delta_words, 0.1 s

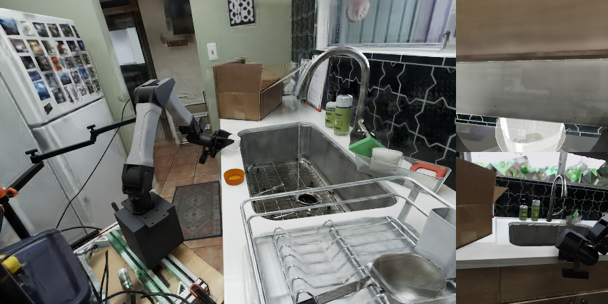R -28 375 912, 93 33 -16, 17 0 99, 52. Camera 687, -6 43 90, 99 13 0

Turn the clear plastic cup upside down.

R left 5 down 3 near 2 tipnear 1 close 6
